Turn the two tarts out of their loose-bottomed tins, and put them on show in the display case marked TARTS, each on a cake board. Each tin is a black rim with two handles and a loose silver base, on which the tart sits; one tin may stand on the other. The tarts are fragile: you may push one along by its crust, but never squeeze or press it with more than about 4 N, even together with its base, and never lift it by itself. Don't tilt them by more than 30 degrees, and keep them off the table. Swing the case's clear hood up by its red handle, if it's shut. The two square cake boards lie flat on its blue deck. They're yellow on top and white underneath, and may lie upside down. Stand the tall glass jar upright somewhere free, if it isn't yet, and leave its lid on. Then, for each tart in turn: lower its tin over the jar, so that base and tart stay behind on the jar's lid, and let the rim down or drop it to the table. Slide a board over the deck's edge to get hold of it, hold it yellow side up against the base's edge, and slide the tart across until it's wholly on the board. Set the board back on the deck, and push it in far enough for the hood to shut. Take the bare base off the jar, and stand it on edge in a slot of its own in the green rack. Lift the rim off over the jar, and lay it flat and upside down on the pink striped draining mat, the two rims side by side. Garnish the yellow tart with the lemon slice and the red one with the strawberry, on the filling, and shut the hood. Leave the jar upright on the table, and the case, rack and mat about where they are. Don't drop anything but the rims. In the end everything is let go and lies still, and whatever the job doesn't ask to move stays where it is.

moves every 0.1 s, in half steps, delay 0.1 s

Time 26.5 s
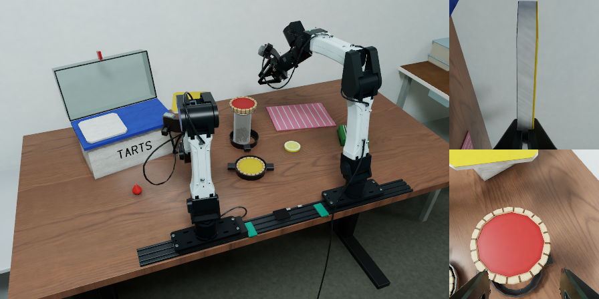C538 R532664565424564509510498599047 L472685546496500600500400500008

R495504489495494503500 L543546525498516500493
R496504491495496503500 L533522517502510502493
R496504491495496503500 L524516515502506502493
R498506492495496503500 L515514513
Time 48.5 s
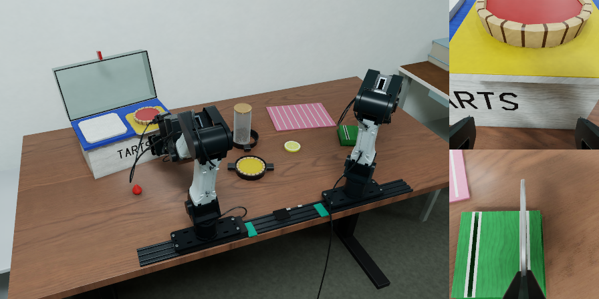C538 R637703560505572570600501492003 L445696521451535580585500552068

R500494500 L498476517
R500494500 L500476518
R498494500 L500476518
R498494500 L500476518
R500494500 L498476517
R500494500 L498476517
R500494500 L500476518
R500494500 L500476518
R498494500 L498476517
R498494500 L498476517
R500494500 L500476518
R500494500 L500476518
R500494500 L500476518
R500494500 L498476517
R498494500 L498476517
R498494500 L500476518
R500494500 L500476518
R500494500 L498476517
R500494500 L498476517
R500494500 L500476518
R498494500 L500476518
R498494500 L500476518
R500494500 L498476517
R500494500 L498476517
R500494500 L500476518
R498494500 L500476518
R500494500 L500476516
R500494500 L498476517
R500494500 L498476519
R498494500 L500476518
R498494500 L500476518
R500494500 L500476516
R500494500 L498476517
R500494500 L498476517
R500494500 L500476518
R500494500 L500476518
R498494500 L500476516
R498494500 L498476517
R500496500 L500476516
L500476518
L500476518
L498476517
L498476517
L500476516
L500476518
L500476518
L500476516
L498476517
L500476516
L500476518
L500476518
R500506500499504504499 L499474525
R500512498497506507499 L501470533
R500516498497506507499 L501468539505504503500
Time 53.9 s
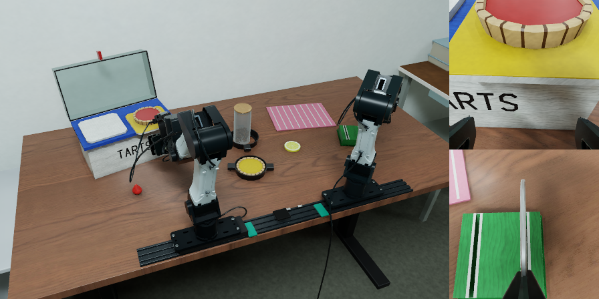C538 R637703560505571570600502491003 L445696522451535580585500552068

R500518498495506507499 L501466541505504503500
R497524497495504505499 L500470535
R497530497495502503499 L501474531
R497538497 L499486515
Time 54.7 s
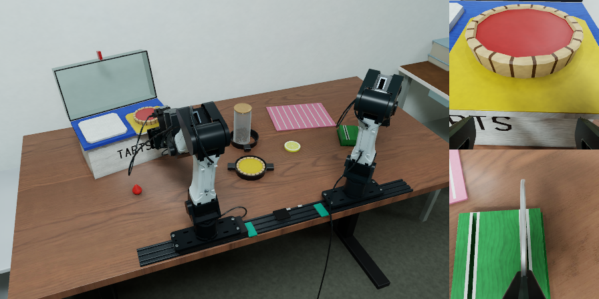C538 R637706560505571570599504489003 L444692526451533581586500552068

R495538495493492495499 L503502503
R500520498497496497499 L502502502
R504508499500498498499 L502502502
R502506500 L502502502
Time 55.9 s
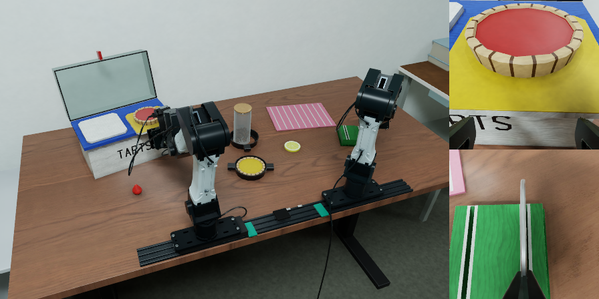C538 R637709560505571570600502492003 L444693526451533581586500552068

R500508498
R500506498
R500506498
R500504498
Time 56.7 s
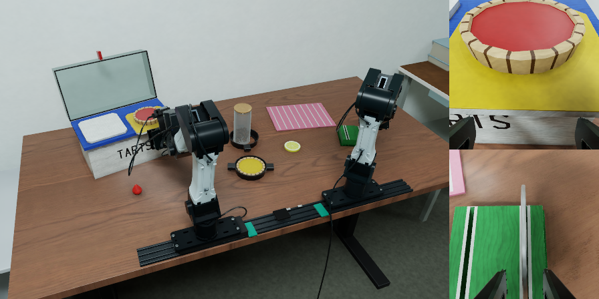C538 R637709560505571571600501493026 L444694528452535581586500551068

L483466535507502505500
L482474531505502503500
R500474490502498500500 L482476529
R502448481505496497500 L482474529
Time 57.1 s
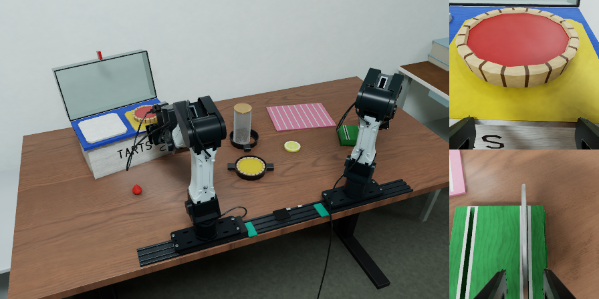C538 R636709560504571570600501493026 L442692532453534582587499550068

R501420467507498494500 L480472531505500505500
R502398463507500494500 L480472531505500505500
R505402478507502494500 L478476532505500505500
R510412498509502494500 L478480530
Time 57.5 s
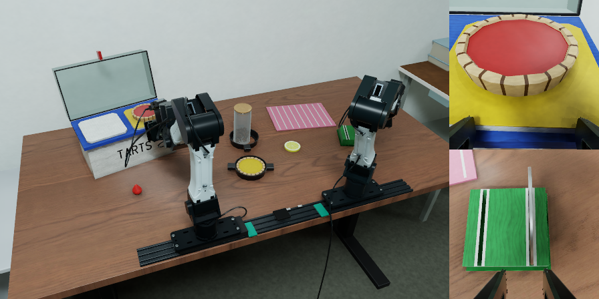C538 R635701552503573568600503493026 L440691535453533582587499550068

R507438505505502497500 L480480527505500505500
R507454503 L483480524505500505500
R507464505505502497500 L499468496503498503500
R507468505505502497500 L513458468502494502500
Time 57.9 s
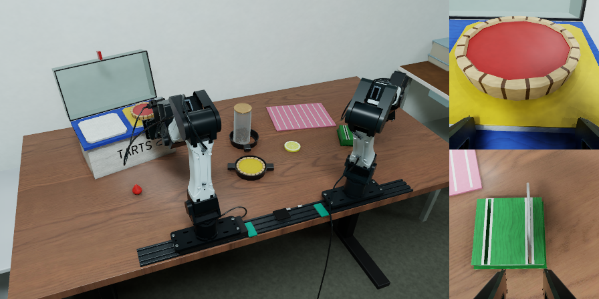C538 R635695551503573568600503492026 L438691538453532582587499550068

R507472505505502497500 L551440455500496498494
R507472505505502497500 L582428453500498498494
R507472505505502497500 L620426485502506498492
R507472505505502497500 L635434508501508496494
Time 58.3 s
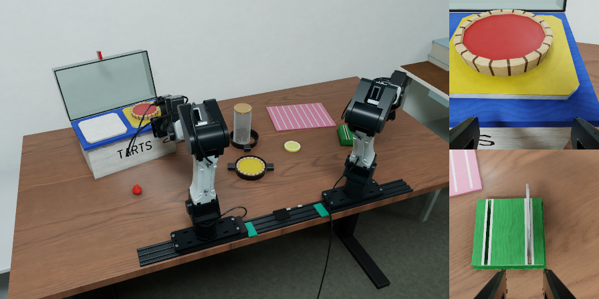C538 R635694551503573568600503492026 L449686532456538581588500547062

R507474505505502497500 L644478519494510493500
R507474505505502497500 L643494523494510491500
R507474505505502497500 L642512519491510490500
R507474505505502497500 L642528521490510490500
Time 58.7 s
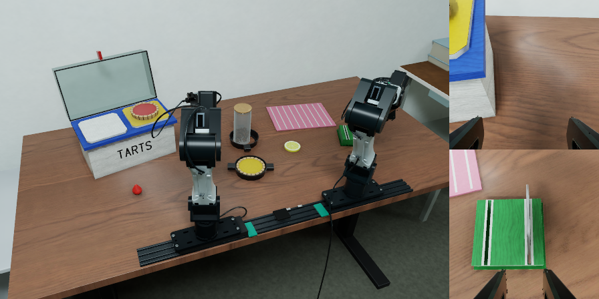C538 R635694552503573568600503492026 L481689534472550582595501532058

R507474503505502497500 L642540521488510491500
R507474503505502497500 L642548521488510491500
R505478503 L628564514488510491500
R503482503 L617582508486510493500
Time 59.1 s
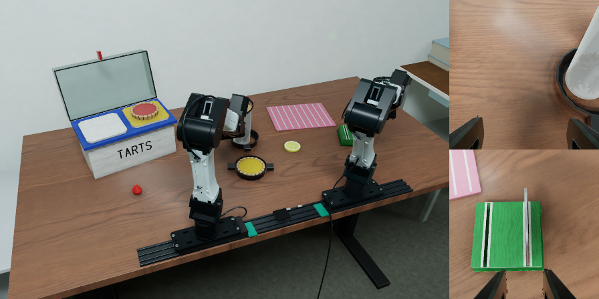C538 R636693552504572569600502492026 L504700535483561578598501521058

R503484503 L599574510488508494500
R503484503 L592558518493508495500
R503484503 L560530529501504496500
R502484502 L535518535505502497500
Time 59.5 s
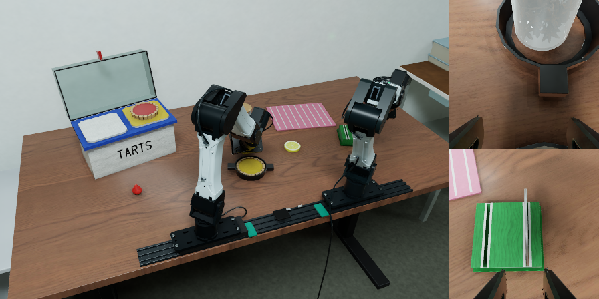C538 R636693552504572569600502492026 L520717535490570571599502513058

R503484503 L515508531508498498500
R502486502 L511500528508498498500
R502490502 L507492523506498499500
R502490502 L507484521506498499500
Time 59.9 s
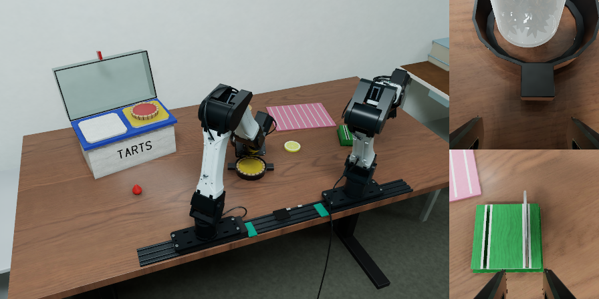C538 R636692552504572569600502492026 L522722537490570571599501512058

R502490502 L506482519508498498500
R502490502 L506482517506498499500
R502490502 L505484515506498499500
R502490502 L504484516
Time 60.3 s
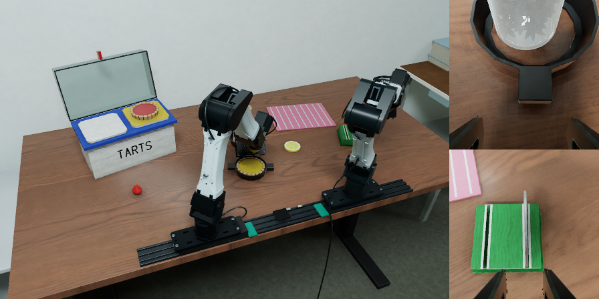C538 R636692552504572569600502492026 L522721537491569572599501512058

R502492500 L504484516
R502494500 L504484516
L505484515
L505484515
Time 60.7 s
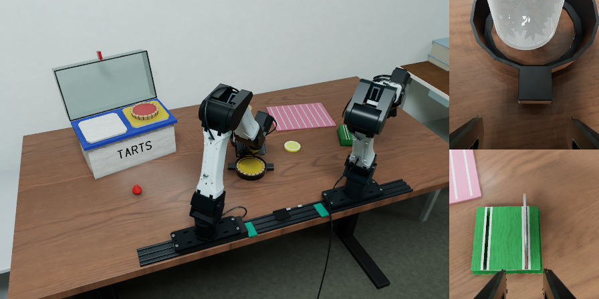C538 R636691552505571570600501492026 L523721538491569572599501512058

L503488512
L500490510
L500490510
L502490510
L502490510
L502490510
L500490510
L500490510
L500492508
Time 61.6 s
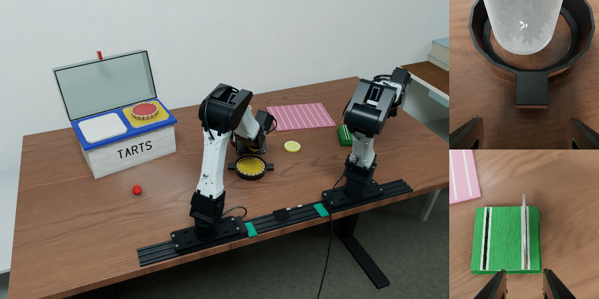C538 R636691552505571570600501492026 L523720538491569572599500512058

L502492508
L502492508
L499494506
L499496504
L499496504
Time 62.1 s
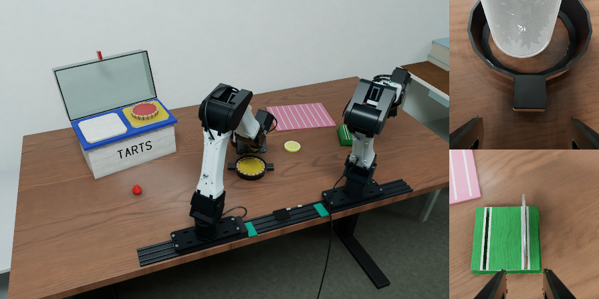C538 R636691552505571570600501492026 L523720539491568573599500512058

L497496505
L499496504
L499496504
L499496504
L499496504
L499496504
L497496503
L498498502
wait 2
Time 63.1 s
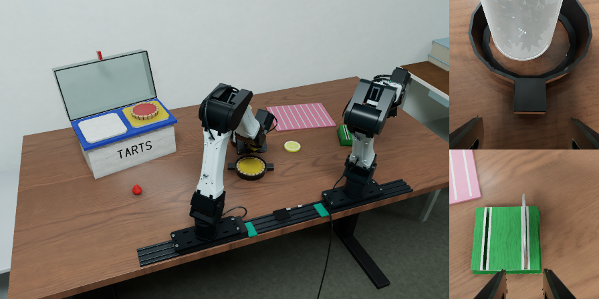C538 R636691552505571570600501492026 L523719539490568573599500513058

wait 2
L493514514498500500491
L488528529498500502491
L490538535498502502495
L490540535
L496528526
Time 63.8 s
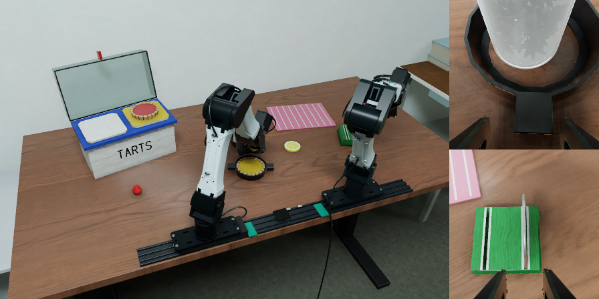C538 R636691552505571570600501492026 L522724544488567573599501515049

L500518518500504498500
L510506508500506498462
L519500502500508498462
L516500498500508498483
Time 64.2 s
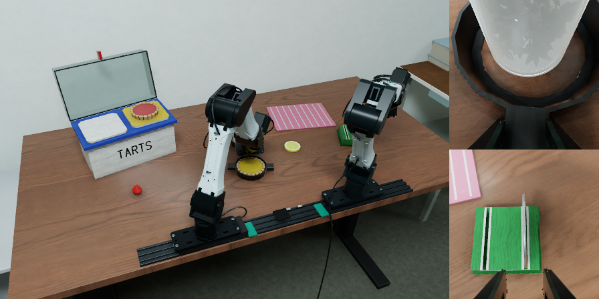C538 R636691552505571570600501492026 L521727546488567573599501515026

L512500499500506498486
L510500500500506498486
L510500500500506498486
L510500500500506498490
L510500500
L500464510505504497490
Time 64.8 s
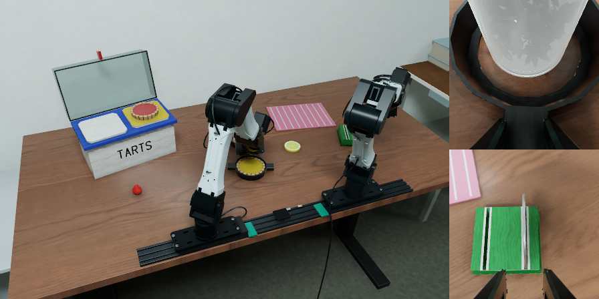C538 R636691552505571570600501492026 L522727547489567573599501515026

L490426519509502496490
L488400517511502495490
L488380519513500495490
L492370518515500495490
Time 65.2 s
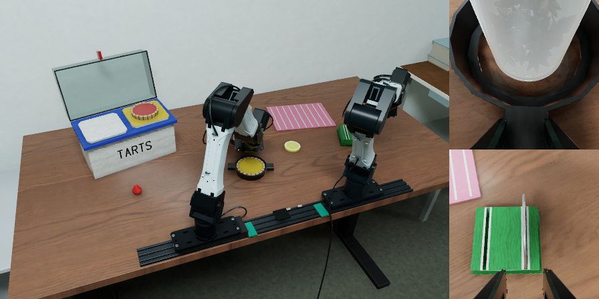C538 R636691552505571570600501492026 L520719547489568573599501514026

L496372511513500495490
R476498510503488497506 L495372507511500495490
R449498520506474492506 L497368505511500495490
R414466546521454483512 L497364505511500495490
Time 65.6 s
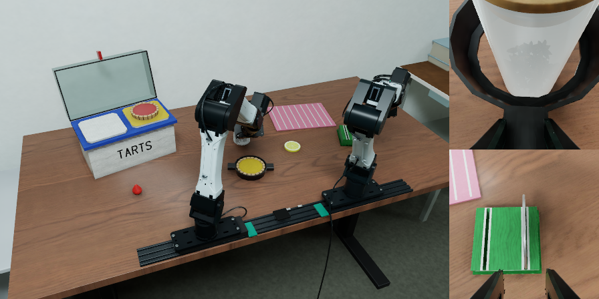C538 R635690553505571571600501493030 L520706547489567573599501514026

R384440565531436474510 L495362505511500495490
R362438570537424471514 L498366502510500491490
R354440570538418469509 L502370500509502488490
R349440565544414467511 L506380490510500463490
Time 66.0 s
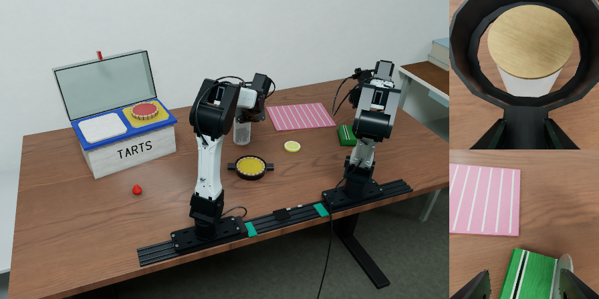C538 R616679565486554583595483527050 L521688547490568573599500513026

R345444560545412465507 L507386484511500440490
R343452548547412465508 L504416470510498416490
R343452540550412466505 L504442462506498402490
R348458526552414468500 L506458454503504397490
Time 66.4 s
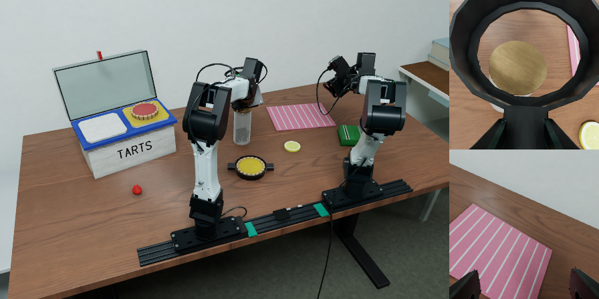C538 R596668575461537584575460553060 L520675546507564577595472514026

R352464515556414467500 L507468449497512396490
R357472502559416470500 L511460448497518396490
R359476495561416472500 L512448444497524398490
R363482484562418474500 L512444438494530401490
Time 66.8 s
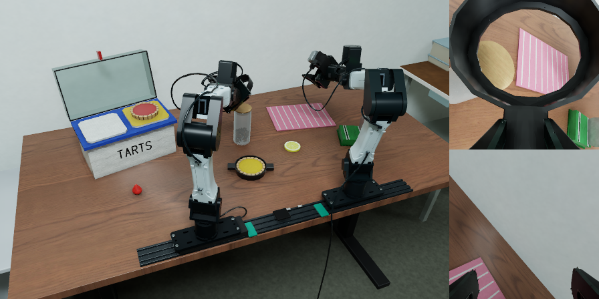C538 R574660580432520571542432560061 L516669543536548580569429512026

R365486475565418477500 L512446436492536403490
R372492461568420483500 L513448442488544410490
R377500454568420484500 L514450445485550417490
R391500447567426489500 L510458453487548433490
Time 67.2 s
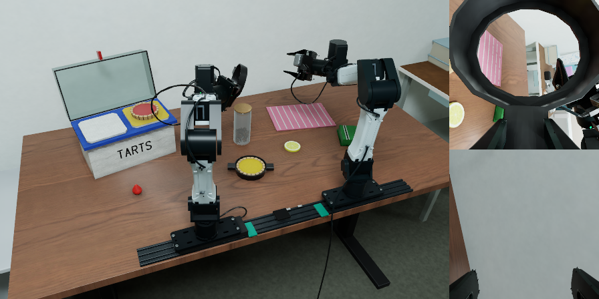C538 R552654578408506540511408538061 L512656540564517575526403500026

R403492444570430492500 L500480457482542447490
R413496450560440495500 L498500464481532463490
R415506458550450495500 L496502472486524473490
R424516474532468497500 L499506478490518484490
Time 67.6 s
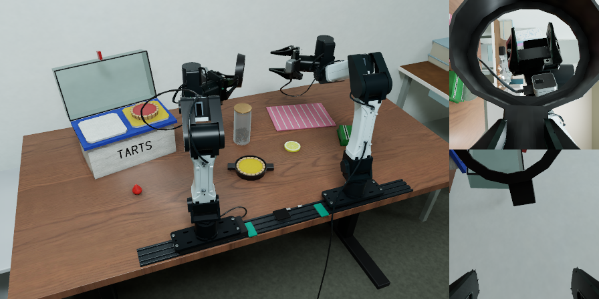C538 R538649572401500511501400507061 L511649538577501564505400496026

R435520486516482498500 L496512484491512490490
R451520493506490499500 L499514486494508493490
R462520496502494498500 L499516488495504495490
R473520500 L499520488491502498490
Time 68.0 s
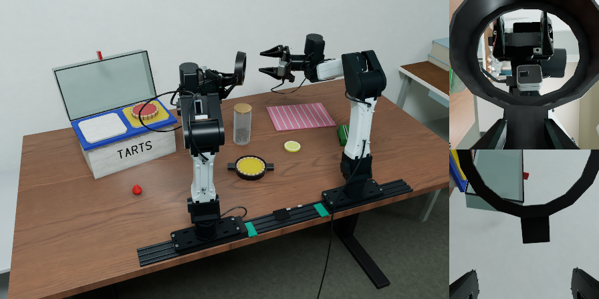C538 R531649570400500502500400500061 L511648537579498561501400496026

R480522502 L499520488491502498490
R482524504 L499516488494502499490
R482526504 L499514488
R482526504 L499514488
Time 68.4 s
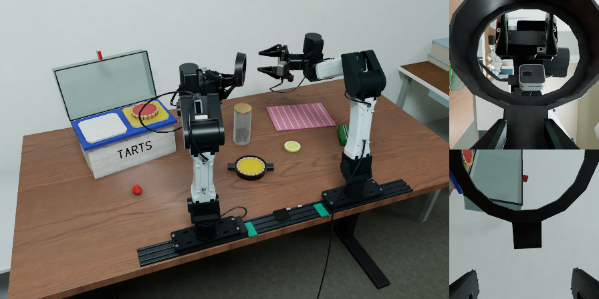C538 R530649570400500502500400499061 L511649537579499561500400498026

R482526504 L499514488
R484526504 L499514488
R488522503 L499514488
R495512503 L500510490
R496508501 L500502492
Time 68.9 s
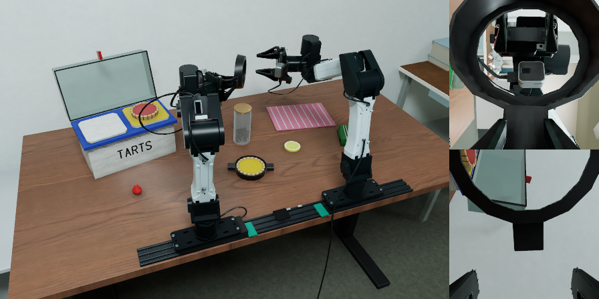C538 R529651570400500501500400500061 L511651536580500561500400500026

R496508501 L501496494
R496508501 L501496494
R496508501 L499496494
R496508501 L501496496
R496508501 L501496496
R498508500 L501496496
R498506500 L501496496
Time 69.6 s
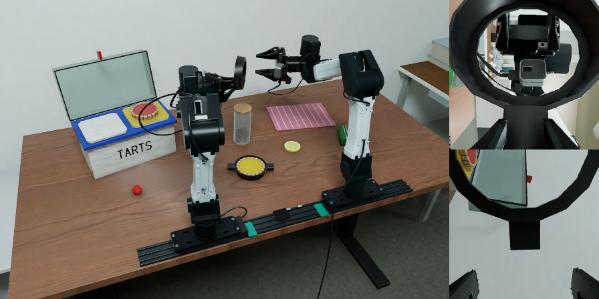C538 R528651570400501502499400500061 L511651536580500560500400500026

L501496496
L501496496
L501494496
L501494496
L499494496
L500496498
hold
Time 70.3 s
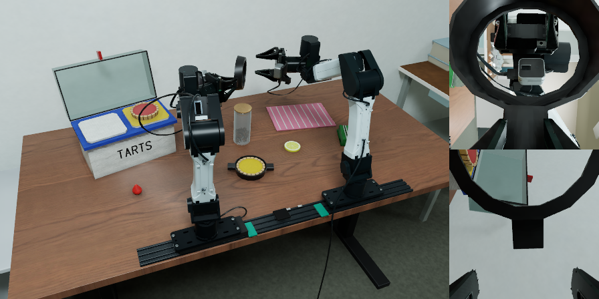C538 R528651570400501502499400500061 L511651536580500560500400500026

hold
R484502502500502500493 L500500500
R468502505500502500493 L500502502500500500490
R450500505500502500495
R442492507
R450486505
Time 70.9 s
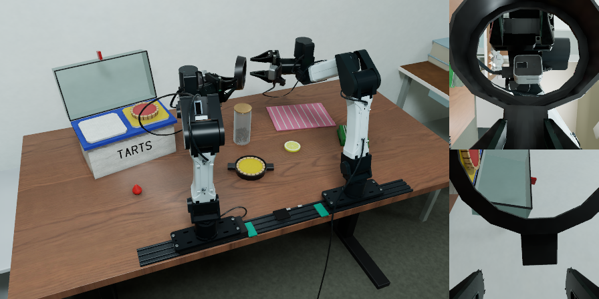C538 R522654570400502501498400502054 L511651536580500560500400500026

R463484506504502501500
R477486507
R483488506
R491486504502500502460
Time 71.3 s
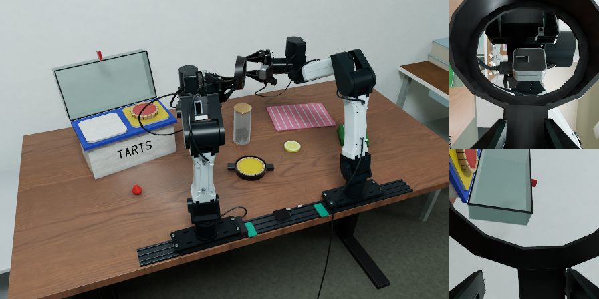C538 R515653570400502501498400502054 L511651536580500560500400500026

R497484503502500502460
R500490502502500502480
R500494502502500500487
R500494502500500500487
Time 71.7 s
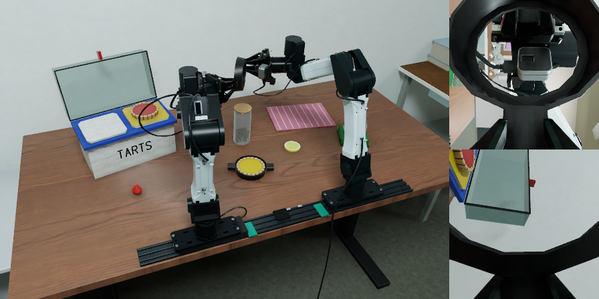C538 R515652570400502501498400501026 L511652536580500560500400501026

R500494502500500500487
R500492502
R500492502
R500490502502500502490 L500498502502500500529
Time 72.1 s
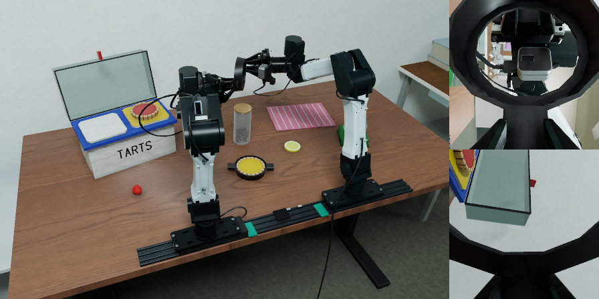C538 R515652570400502501498400501026 L511652536580500560499400501026

R500486502505500503490 L500498502500500500529
R500488502 L498502500498500500518
R502486502 L498504500
R502486500 L500504502493500497500
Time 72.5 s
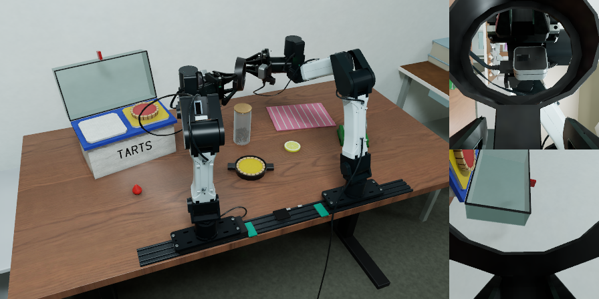C538 R515652570400502501498400501026 L511651536580499560501400497053

R502486500 L500504502493500497500
R502486500 L500502502493500497500
R502486500 L498502502493500497500
R522484517498500502490 L484502485498502500500
R544484533492502502490 L470502468505504503500
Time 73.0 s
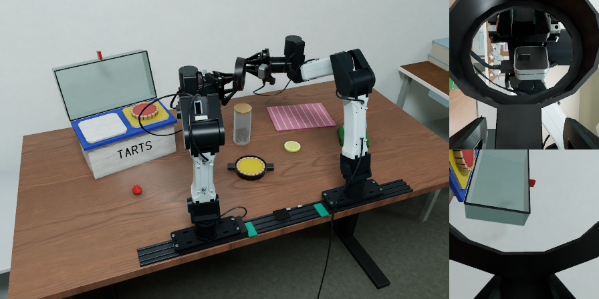C538 R515652570400501501499400500026 L510651536580499560501400497053

R580466510463520500490 L431520448508488517500
R615450482436540498490 L405540433511470528500
R626432441420550498490 L388562433512448542507
R624408425420554500490 L386578442512434555507
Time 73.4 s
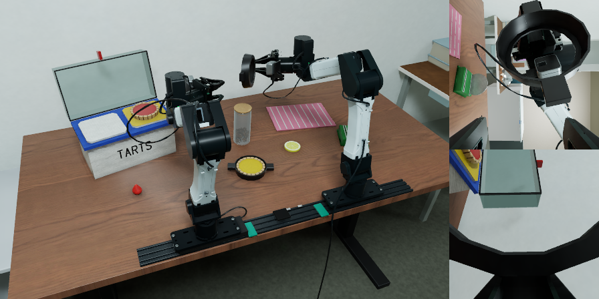C538 R529650569402509515496405531026 L495656527570506571512401497057

R616412435422556501490 L387592444502430563505
R610430450423560503490 L380600443493430567500
R602464473420564502490 L378602440483438571500
R597476484422568501490 L376606434473442572500
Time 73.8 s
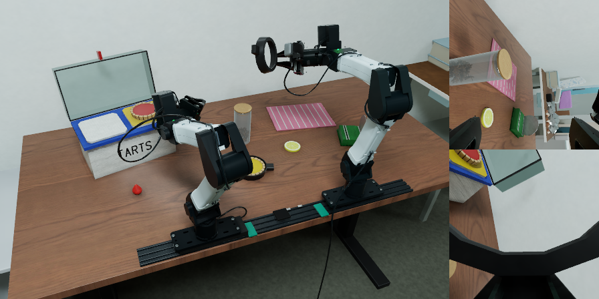C538 R544642557408524532504425566026 L480668517541523588536407508061

R589496496425572503490 L379608429463448570500
R585512503427574502490 L382606424454450570500
R580536517426578500490 L383608420446456568500
R576552528426580498490 L384612414439460565500
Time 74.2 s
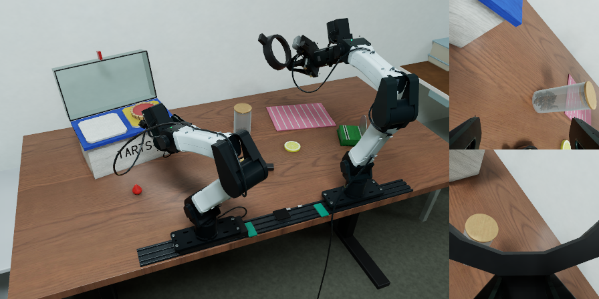C538 R557646554424547545528461588026 L462682507505547588558427536061

R566570536428582498490 L385610409432464561500
R557584542429582496490 L388608404425468556500
R551604552433584493490 L393602407422474546500
R545612564436584490490 L400594412423478540500
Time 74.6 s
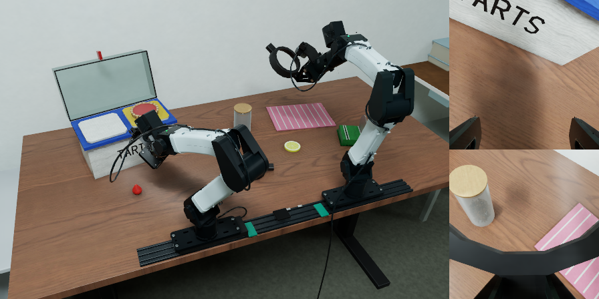C538 R566661558447571546560494579026 L444695496473567569568463563061

R531622573446578488490 L419586424433482530500
R521626581456574487490 L432572437444484525500
R511624586466568485490 L459564456464488514500
R506622589472564484490 L483562469478490503500
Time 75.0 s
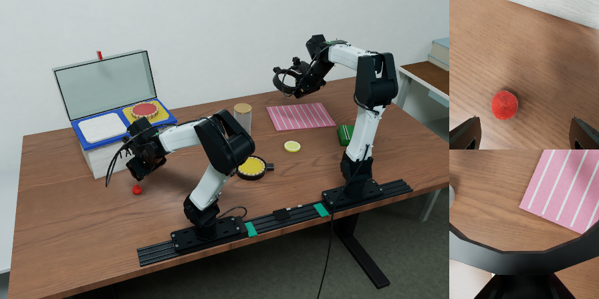C538 R570685569471589535585507552026 L432707489458579545568495573061

R503624585473558481490 L500556473487492497500
R502626582473552480490 L505548476490492494500
R501610569478542483490 L507534478493492495500
R500594555483534488490 L507528478492492494500
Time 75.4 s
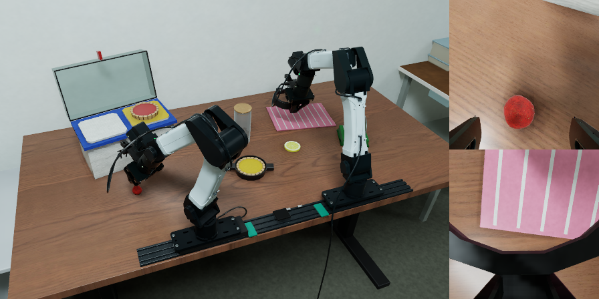C538 R569713584492598519597503524026 L430712488455579542567499574061

R500562535492522494490 L507524478492492494500
R497540521498512498490 L508524480494492493500
R495520513502506500490 L508522480494492493500
R495512513 L508524480494492493500
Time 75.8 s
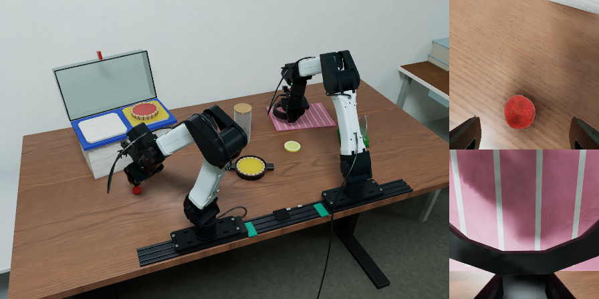C538 R569723587497599514599501517026 L430713488455579541567500574061

R496504511 L508522480494492493500
R498502509 L508522480494492493500
R499500506 L508522480495492495500
R497498507 L508522480495492495500
